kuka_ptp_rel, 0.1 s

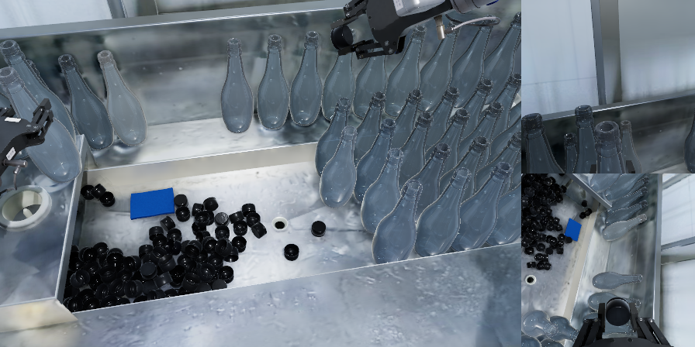R joints 109 43 -79 -56 31 -8 78, 587 -170 427, 42 67 -62, 72 17 67, 28. L joints -31 35 4 -100 -37 41 -7, 640 287 322, 96 -25 -10, -25 -97 -4, 36. Camera 107 26 746, 63 -11 -77, -16 -99 0

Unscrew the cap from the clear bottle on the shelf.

R: PTP_REL {A1 1.97, A2 0.16, A3 -4.20, A4 0.03, A5 3.15, A6 -0.86, A7 -1.37}
R: GRIP(16.7)
L: PTP_REL {A1 0.23, A2 0.02, A3 0.01, A4 -0.05, A5 0.02, A6 -0.08, A7 0.03}
L: GRIP(0.0)
